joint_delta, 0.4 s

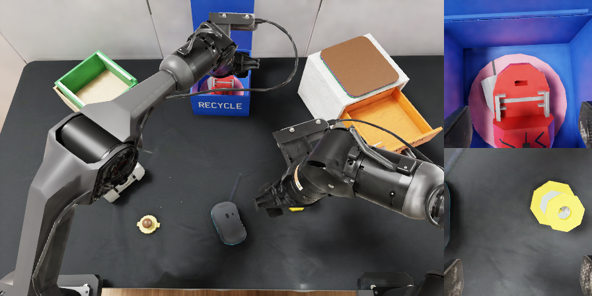R joints 51 83 -52 -7 58 34, 185 -113 145, 13 6 -99, 33 -94 -1, 78. L joints -37 136 -119 20 52 -41, 503 14 120, 51 -4 -86, -7 -100 1, 70. Camera -1 -5 718, 44 3 -90, 0 -100 -3

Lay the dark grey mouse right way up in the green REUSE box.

R617538518461424655501 L500500497500507500501
